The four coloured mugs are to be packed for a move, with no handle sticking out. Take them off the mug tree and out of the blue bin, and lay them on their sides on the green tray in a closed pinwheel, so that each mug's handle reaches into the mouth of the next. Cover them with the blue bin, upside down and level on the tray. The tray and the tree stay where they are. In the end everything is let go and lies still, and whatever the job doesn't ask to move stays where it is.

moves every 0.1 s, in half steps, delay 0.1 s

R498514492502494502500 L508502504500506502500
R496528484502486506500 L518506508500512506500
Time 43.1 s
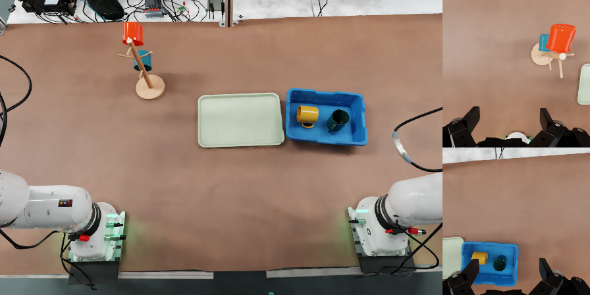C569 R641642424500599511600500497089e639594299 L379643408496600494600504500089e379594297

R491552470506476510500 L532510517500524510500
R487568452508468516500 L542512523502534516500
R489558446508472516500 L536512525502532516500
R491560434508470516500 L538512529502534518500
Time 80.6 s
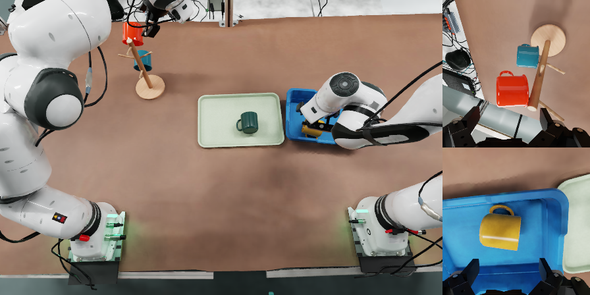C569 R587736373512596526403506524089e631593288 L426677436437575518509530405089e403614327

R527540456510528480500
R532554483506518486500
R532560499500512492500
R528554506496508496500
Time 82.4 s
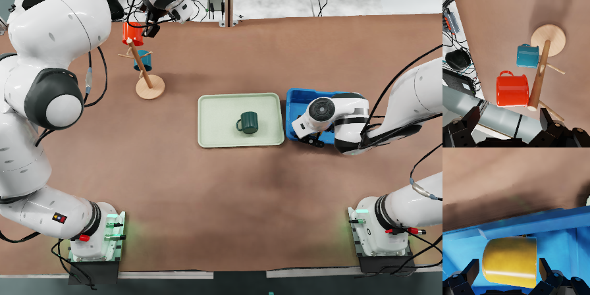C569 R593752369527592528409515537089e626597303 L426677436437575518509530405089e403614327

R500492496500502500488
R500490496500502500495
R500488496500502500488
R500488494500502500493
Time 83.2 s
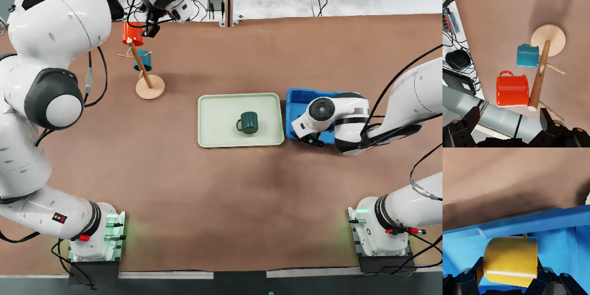C569 R592751370527592528408515537072e626597303 L426677436437575518509530405089e403614327

R500484492
R500484492
R500484492
R500484494
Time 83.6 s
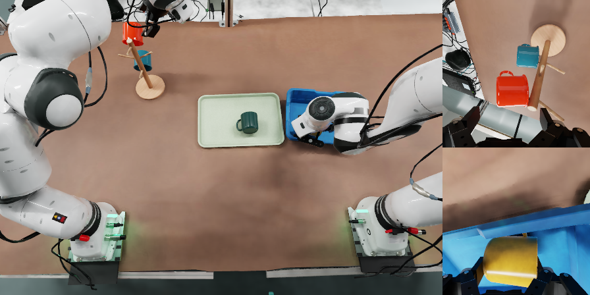C569 R592751369526593527409514539072e626596302 L426677436437575518509530405089e403614327

R502486494
R506492494
R508496494
R508500496
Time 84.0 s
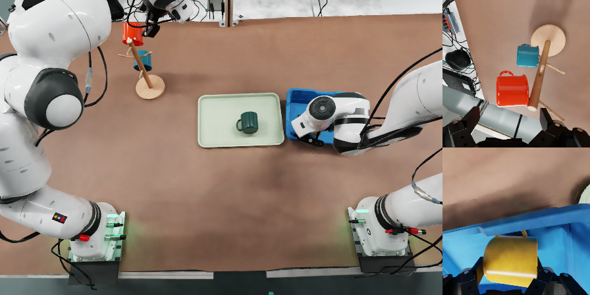C569 R592749369526592528409514538072e627596300 L426677436437575518509530405089e403614327

R504502498
hold
hold
hold
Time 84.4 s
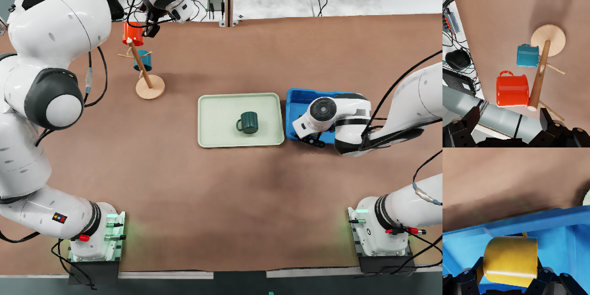C569 R593749369527592528409515538072e627596299 L426677436437575518509530405089e403614327

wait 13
R500482500
R502460502
R502414504
R504372506
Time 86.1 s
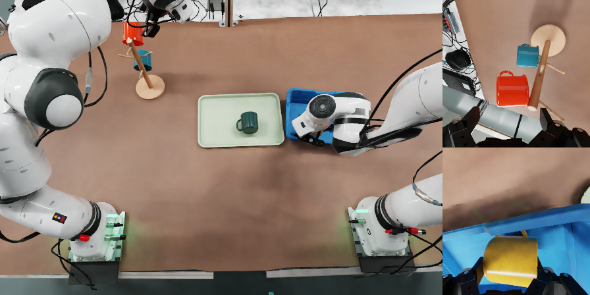C569 R592748368527593524409516539072e627595296 L426677436437575518509530405089e403614327

R480348518502492500490
R458340529498488500490
R439374539494486500490
R431416547488486500490
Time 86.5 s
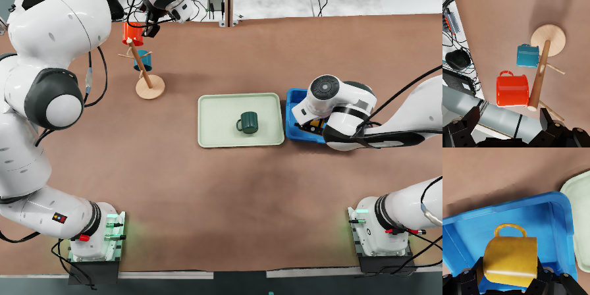C569 R587730370526594523408517535072e630593285 L426677436437575518509530405089e403614327

R427456553482488502490
R445484545484492502490
R439500551482492502490
R433508553480492502490
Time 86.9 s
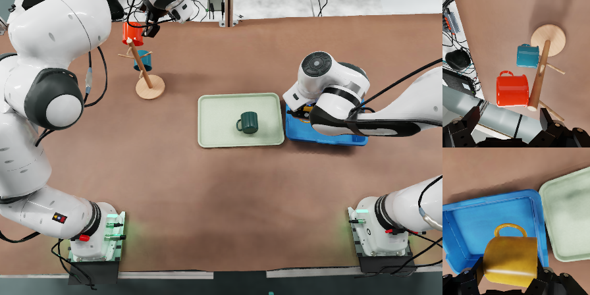C569 R576720376524595519406518527072e629593287 L426677436437575518509530405089e403614327

R421506557478490502490
R435504551482492502490
R431506555482492502490
R429508557480492502490
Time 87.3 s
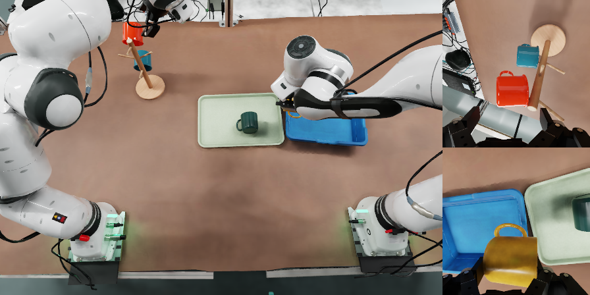C569 R566720380523597512404520521072e625595297 L426677436437575518509530405089e403614327

R421508561478490502490
R435508555484492502490
R431514557484492502490
R429520557482492504490
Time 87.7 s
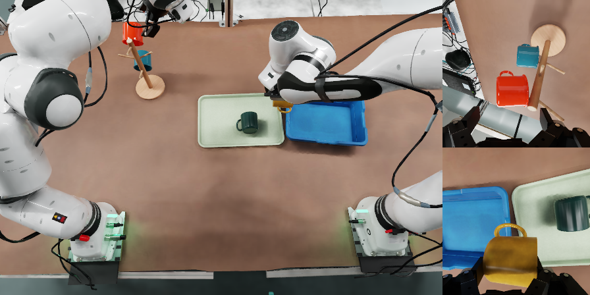C569 R556720386522598504403521514072e620600308 L426677436437575518509530405089e403614327

R421520559480490504490
R435518555484492504490
R431524557484492504490
R429528559482492504490
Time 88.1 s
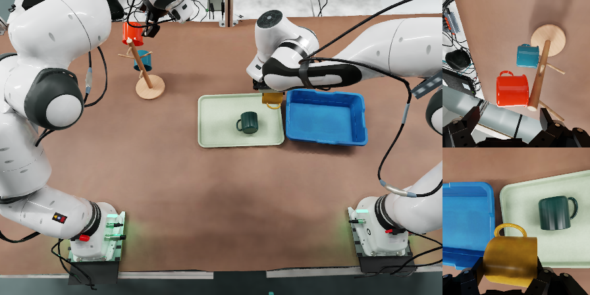C569 R545722391520598496402520506072e613608319 L426677436437575518509530405089e403614327

R421532561482490504490
R435526555486494504490
R433536557486494506490
R433542557484494506490
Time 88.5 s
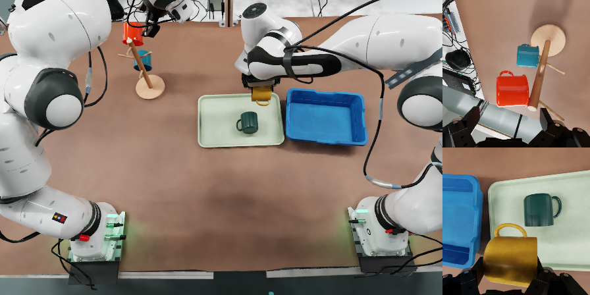C569 R535726396519598490402519499072e607617329 L426677436437575518509530405089e403614327

R431544559484492506490
R445536553486494504490
R459546545492498504490
R475550538
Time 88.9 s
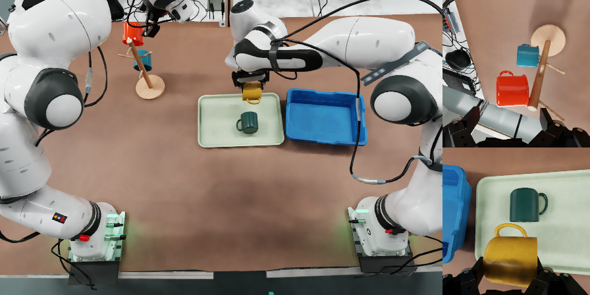C569 R526732401518597483402517493072e602628336 L426677436437575518509530405089e403614327

R487550532498500502490
R496544528
R497536530
R497528530
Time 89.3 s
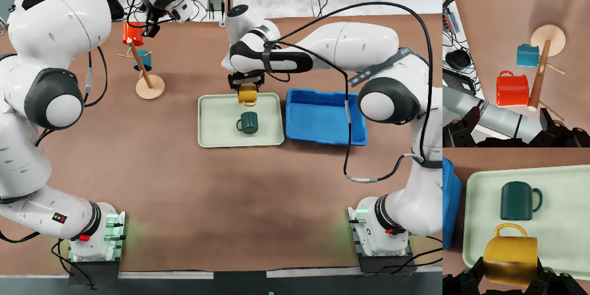C569 R524738401517597481402516492072e599634339 L426677436437575518509530405089e403614327

R499524530
R503524530
R505524530
R505526530
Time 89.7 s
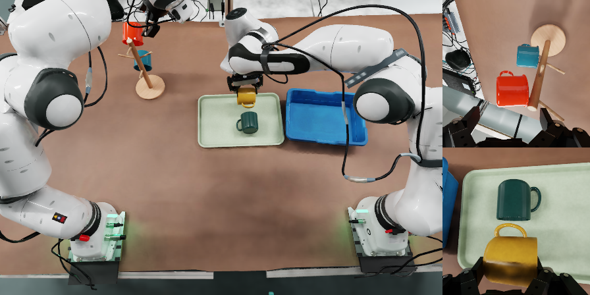C569 R523741401517596480402516492072e598636339 L426677436437575518509530405089e403614327

R505526532
R505522532
R507516532
R507512534
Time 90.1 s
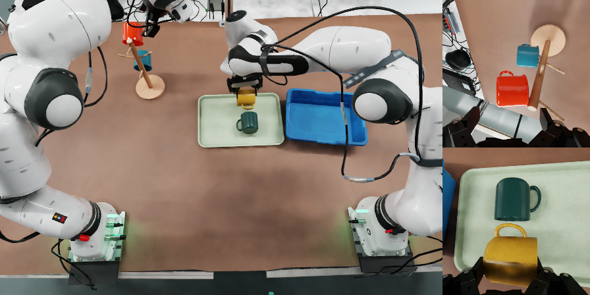C569 R523743401517596479402516492072e598637340 L426677436437575518509530405089e403614327

R507508534
R507508534506502500490
R507508534
R507508530
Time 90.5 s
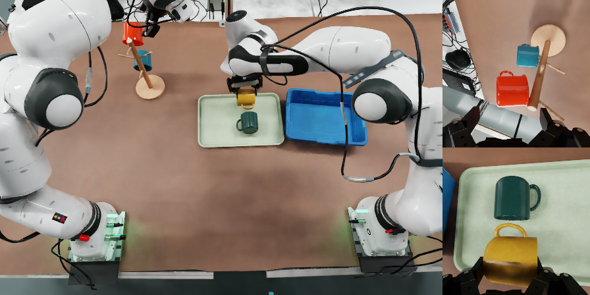C569 R523743402516597480401515493072e598638340 L426677436437575518509530405089e403614327

R506508522
R504506512
R502502504
hold
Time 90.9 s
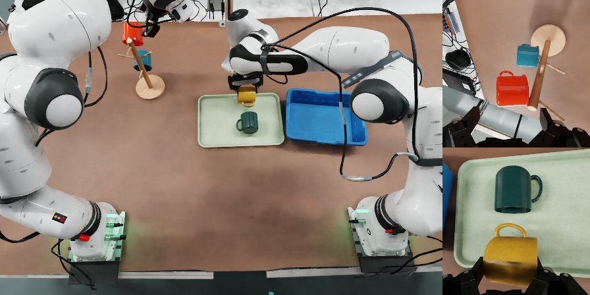C569 R524745405516597481401515494072e598639341 L426677436437575518509530405089e403614327

hold
R500496498
R500496498
R502496498
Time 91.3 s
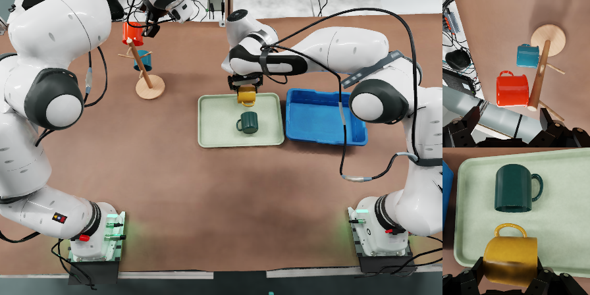C569 R524745405516597482401516493072e597639341 L426677437437575518509530405089e402614327

R502498498
R502498498
R502498498
R502498498
R502498498
R502498498
R502498498
R502498498
R502498498
R502498498
R502508490 L490512504
R502520484 L480524506500502498500
R502530476 L466542509502504498500
R502538472 L456558509504506498500
R500534472 L448560507504504498500
R502526474 L448552501
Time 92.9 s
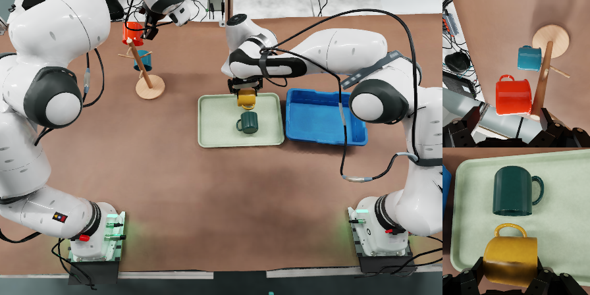C569 R524749402517597481402516493072e597639341 L422684439438576519507529405089e401614327

R502516480 L458530495
R502508480 L466518495
R504504478 L472512496
R506500482 L480504496
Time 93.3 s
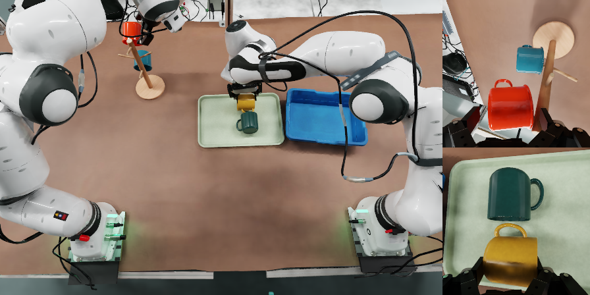C569 R523751399517597480402516493072e597639340 L417690440438576519507529405089e399613327

R506500480 L480506496
R506500478 L480506496
R506500482 L482504496
R506500480 L484500496
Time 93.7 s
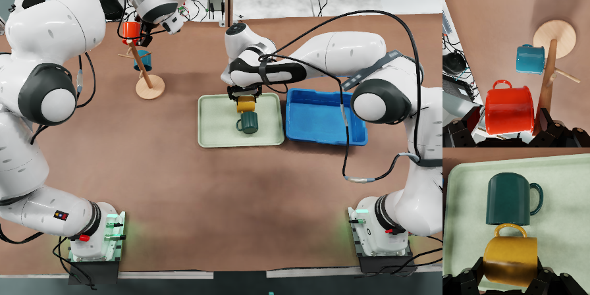C569 R523752397517597481402516492072e598637340 L416692440438576519507529405089e398613327

R508500480 L486496496
R508500482 L488494496
R508504482 L490492494
R506506482 L490492494
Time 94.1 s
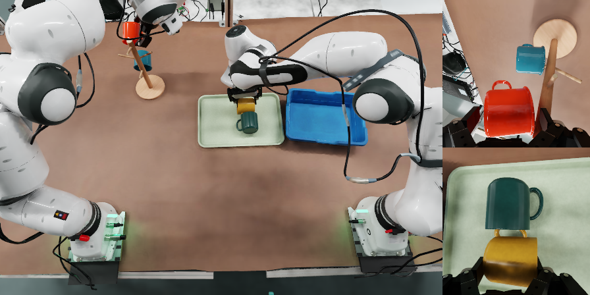C569 R523752395517597481402516492072e598636339 L415692441438576519507530405089e398613327

R506506484 L490494494
R506506486 L494496494
R506506490 L496496496502502500460
R506506490 L498498498500500500460
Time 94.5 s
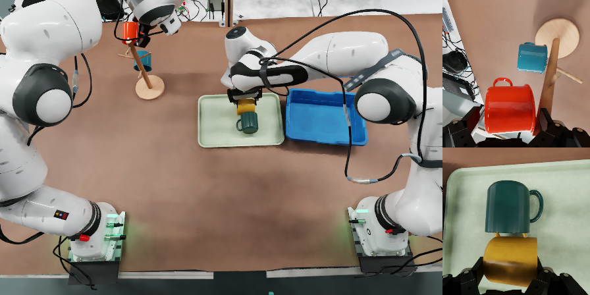C569 R523752395517597481402516492072e598635339 L414691440438576521507532405089e397611326

R506506492 L502500500500500500460
R506506492 L502500502500500500460
R506506494 L502502502500500500460
R506506494 L502502502500500500460
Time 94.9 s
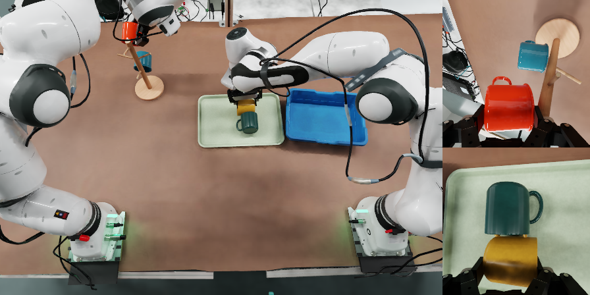C569 R523752394516597482401516493072e599634338 L414691439438575521507532405071e397611325

R506506496 L502502502500500500460
R504506498
R504506498
R502506500
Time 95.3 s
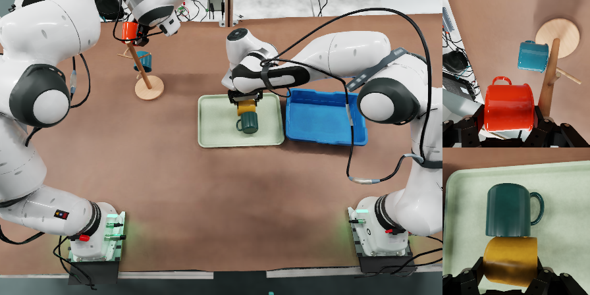C569 R524752394516597482401516493072e599633338 L414691439438575521506532405071e397611325

R502506500
R502506500
R502506500
R502506500
R502506500
R502506500
R502506500
R502506500
R502506500
R502506500
R502506500
R502506500
R502506500
R502506500
R502506500
R502506500
R502506500
R502506500
R502506500
R502506500498500502517 L502486510
R502506500498500502517 L502470518
R502506500498500502517 L501452540
R500504500498500502512 L501434556
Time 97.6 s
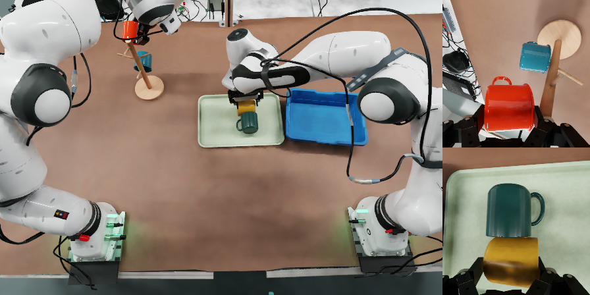C569 R524753393517597482401516493083e599633338 L414690441438576522507533406071e397612326

R494496504 L499444548
R490492506 L507442552494502498490
R488490504 L517440556492502496490
R490490504 L517448544492502496490
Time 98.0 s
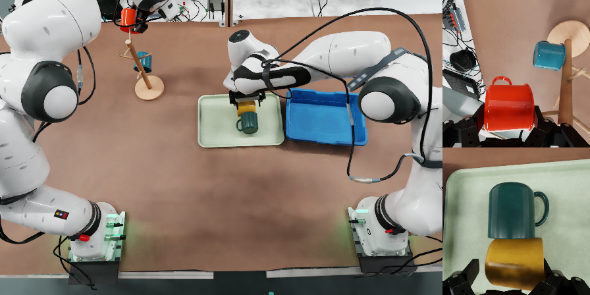C569 R525754393517597482401516494089e599633338 L414683449439576522508533406071e398615330

R492492502 L538464515490504490490
R494494500 L554480483488504482490
R494478502 L569490455484506476490
R494458504 L571490441482506474490
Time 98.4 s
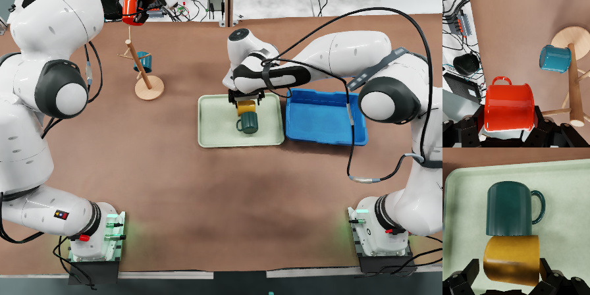C569 R524752394515597482401514493089e599633338 L419680453445581520509530405071e400620334

R492432510498502498500 L561486439482506474490
R492410512500504498500 L551484439484506476490
R492402512500506496500 L541482443486506478490
R504420504504520494500 L543484437486508478490
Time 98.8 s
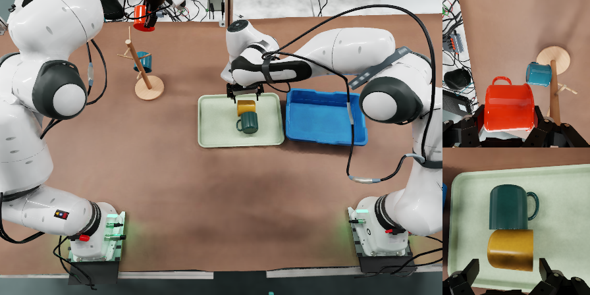C569 R522744396515597482401514494089e600632338 L428681448454587516511524404071e400619333

R512442496506536490500 L547488429484508474490
R522470490510548488500 L553494423484510472490
R530486487510554486500 L555496421486510472490
R538494485512556484500 L553500419486510472490
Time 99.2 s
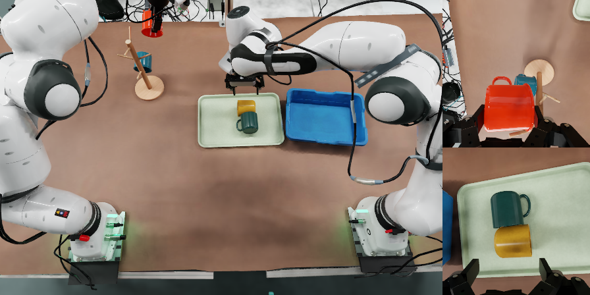C569 R522734397514597482402516513089e601628335 L437683441467594510513515402071e398616331

R540494485512556484500 L553504417486510472490
R538492487514556486500 L553506417489510470490
R536492487514556486500 L551510419489510470490
R536492487516556486500 L551512419489508470490
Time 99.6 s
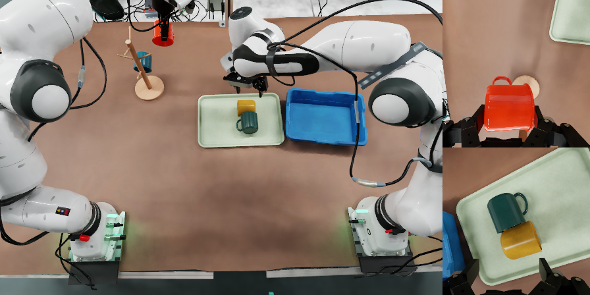C569 R525734396515597482409521536089e601625333 L445685434479598506512509401071e396613329

R536492487516556488500 L549514417488508472490
R536492487516556488500 L549516417488508472490
R538492487516558488500 L549518417490508472490
R538490487516558488500 L547520419490508472490
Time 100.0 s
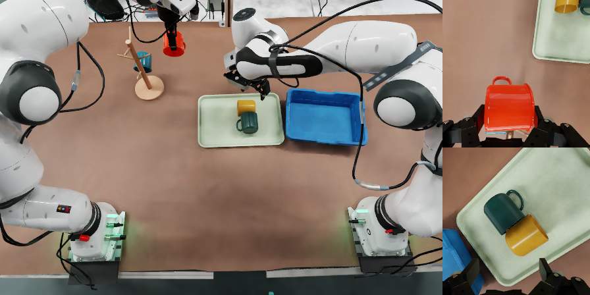C569 R529732394517597484426523563089e602621330 L455691425495600500511500401071e393610325

R536492487516558488500 L547522419490508472490
R536492487516556490500 L545524419492508472490
R536492487516556490500 L545526421492508472490
R536492487516556490500 L541528423492506472490
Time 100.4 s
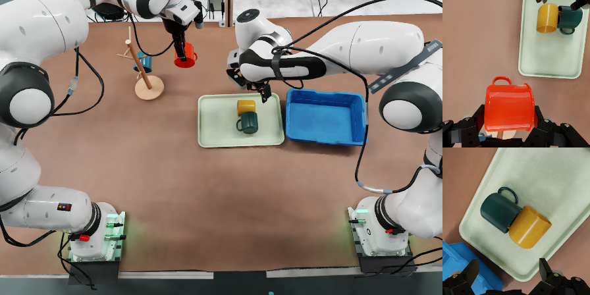C569 R533731393517597486447521582089e603618327 L465697417509599495507494400071e391608323

R536492485516558490500 L539530425492506472490
R536494485516558490500 L537532427494506474490
R534494485516556490500 L537534429494506474490
R534494487516556492500 L537536431494504474490
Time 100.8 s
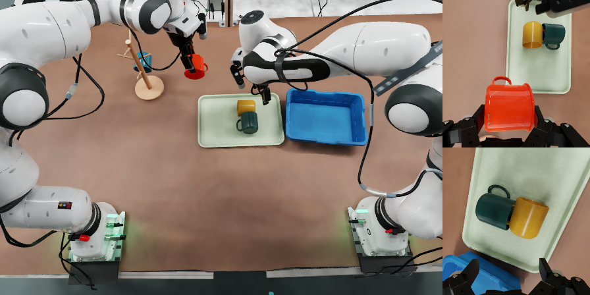C569 R536731392518597487469518593089e604615324 L472703411521597490504489401071e390607322

R534494487516556492500 L535536431494504474490
R536494487516558492500 L535538435496504476490
R536494487516558492500 L533540437496504476490
R534494487516558492500 L533542441496502476490
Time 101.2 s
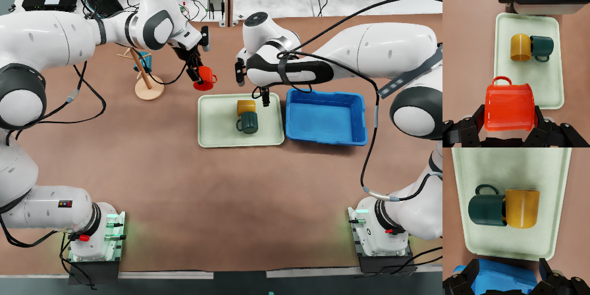C569 R540730391519598488500512599089e605613322 L480712402534593486500485401071e389607322

R534494487516556492500 L535546445494502476490
R534496487516556494500 L533550451494502478490
R534496485516556494500 L533554455494502478490
R534496485516558494500 L531556463496502480490
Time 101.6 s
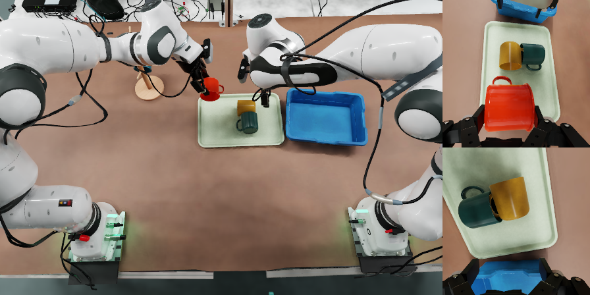C569 R544730390519598490527505596089e606611319 L486720395543589483498482402071e389608323

R534496485516558494500 L529558466496502480490
R532496485518558494500 L524558470496502482490
R532496487518556494500 L520558474496500484490
R534496485518556494500 L514556478498500488490
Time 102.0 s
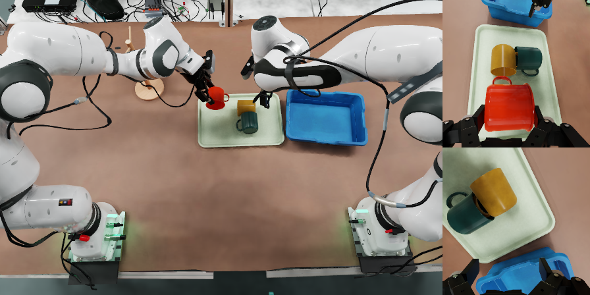C569 R547730389520598491553497585089e607609317 L490729391549585481495481402071e388611328

R534496485516556494500 L510554482498500490490
R534496487518556494500 L504548486500500492490
R534496487518556496500 L502544488
R534498487518556496500 L500534490
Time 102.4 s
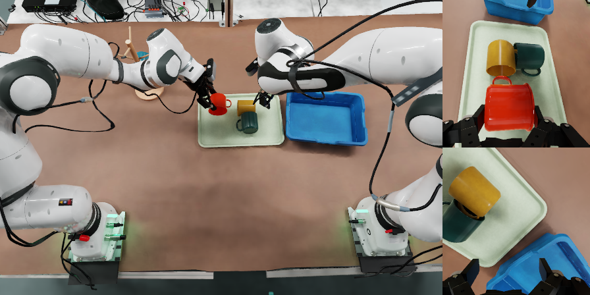C569 R551730387521598492573490567089e608607315 L491737390552583480494480402071e388616333

R534498485518556496500 L498528490
R534498485518556496500 L498516490
R534498487518556496500 L496508492
R534498487518556496500 L496502492
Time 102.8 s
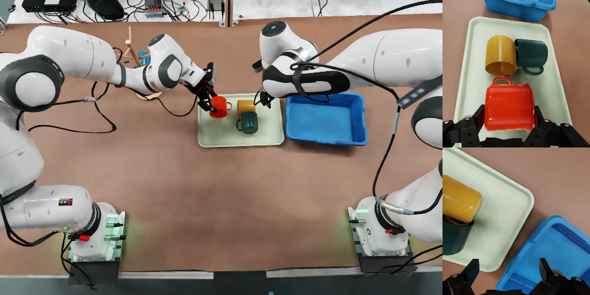C569 R554731386521598494588484544089e610605312 L492741390553583480494480402071e388618335

R534498487518556496500 L496500492
R534498487518554496500 L496498492
R532496489516550496500 L496500492
R528496490514540496500 L494498492
